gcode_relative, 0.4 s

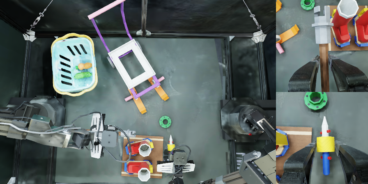R -133 -135 44, 66 3 -75, 2 -100 -2, 32. L -59 108 171, 0 -60 -80, -100 0 0, 12. Camera 3 7 866, 15 2 -99, 1 -100 -1

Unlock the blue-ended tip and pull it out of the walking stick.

T1 G91 G1 X-0.1 Y0.4 Z-11.0 A0.2 B-0.1 C-0.2 S0.0
T2 G91 G1 X0.0 Y0.0 Z0.0 A0.0 B0.0 C0.0 S0.0
